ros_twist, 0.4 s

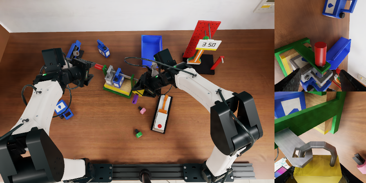R 336 36 105, -6 73 -68, -26 -67 -70, 44. L 416 239 157, 59 -40 -70, 65 -27 71, 52. Camera 56 36 790, 37 1 -93, -1 -100 -1

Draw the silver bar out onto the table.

right_twist: {linear: {x: 0.002, y: -0.002, z: 0.000}, angular: {x: 0.01, y: 0.01, z: 0.00}}
right_gripper: {position: 0.030}
left_twist: {linear: {x: 0.000, y: 0.000, z: 0.000}, angular: {x: -0.01, y: 0.01, z: 0.00}}
left_gripper: {position: 0.053}
